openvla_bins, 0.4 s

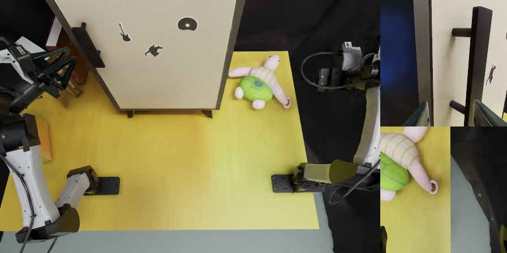R 456 -146 816, -2 -12 99, 100 -1 2, 98. L -294 -168 606, 72 -68 12, 68 66 -32, 37. Camera 1014, -1 -37 -93

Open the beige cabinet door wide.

128 128 128 128 128 128 255 129 127 128 129 127 130 94
